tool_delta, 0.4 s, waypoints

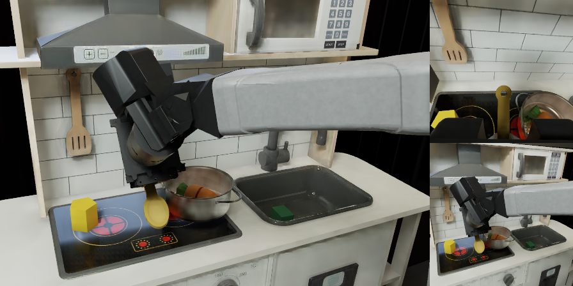R -88 293 554, -25 51 82, 93 -10 34, 13. Camera 378, 2 38 93, 100 -5 0

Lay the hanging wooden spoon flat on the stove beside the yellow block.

R468482524512462500487
